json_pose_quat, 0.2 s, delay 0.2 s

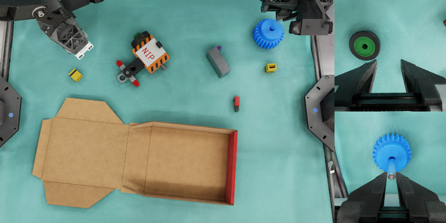R 233 -297 109, -1 0 -100, 0 100 0, 12. L 183 230 83, 12 -7 -99, -72 -69 -4, 34. Camera -160 13 786, 22 -2 -98, -1 -100 2
{"right": {"position": [0.233, -0.297, 0.109], "rotation": [0.003, 0.002, -1.000, -0.001], "gripper": 0.012}, "left": {"position": [0.183, 0.230, 0.083], "rotation": [0.007, 0.917, -0.392, 0.071], "gripper": 0.034}}

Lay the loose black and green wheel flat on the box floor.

{"right": {"position": [0.232, -0.298, 0.120], "rotation": [0.003, 0.001, -1.000, 0.001], "gripper": 0.000}, "left": {"position": [0.209, 0.248, 0.083], "rotation": [0.003, 0.924, -0.381, 0.023]}}
